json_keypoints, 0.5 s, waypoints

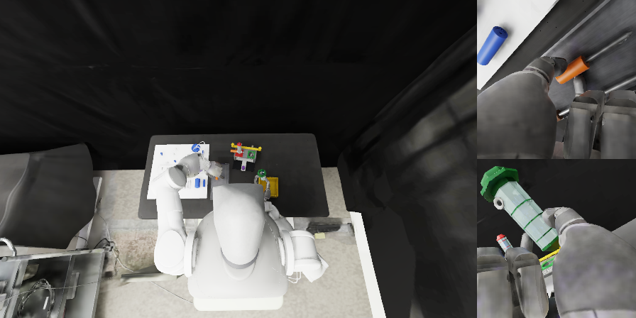R 367 -141 177, 76 -20 62, -39 -90 18, 27, tips -40 -78 197, -39 -114 197, -19 -77 100, 0 -79 94, 19 -84 81. L 427 145 17, 8 6 -100, -1 -100 -6, 19, tips -41 85 194, -39 111 195, -17 76 101, 2 78 95, 22 81 85. Camera 48 -4 1268, 37 0 -93, -1 -100 -1
{"right": {"points": [276.1, -116.7, 102.1, 376.0, -120.0, 172.5, 357.8, -162.3, 180.9], "thumb": [-40.3, -78.2, 197.3], "index": [-39.4, -113.6, 197.5], "middle": [-18.9, -76.7, 99.8], "ring": [-0.2, -79.1, 93.8], "little": [19.3, -84.2, 81.3]}, "left": {"points": [417.7, 138.2, 136.1, 426.9, 125.8, 15.5, 427.5, 164.5, 17.8], "thumb": [-40.5, 84.6, 193.7], "index": [-39.5, 110.7, 195.1], "middle": [-16.5, 76.2, 101.3], "ring": [1.9, 78.1, 94.8], "little": [21.6, 80.9, 84.9]}}

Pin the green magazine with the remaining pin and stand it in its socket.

{"right": {"points": [276.1, -116.7, 102.1, 370.8, -132.0, 174.8, 363.0, -150.1, 178.4], "thumb": [-40.4, -77.9, 197.5], "index": [-39.3, -113.2, 197.3], "ring": [-0.2, -79.0, 93.9]}, "left": {"points": [417.7, 138.1, 133.0, 427.0, 135.0, 13.0, 427.3, 155.0, 14.1], "thumb": [-39.0, 87.2, 192.2], "index": [-38.3, 107.5, 193.6]}}
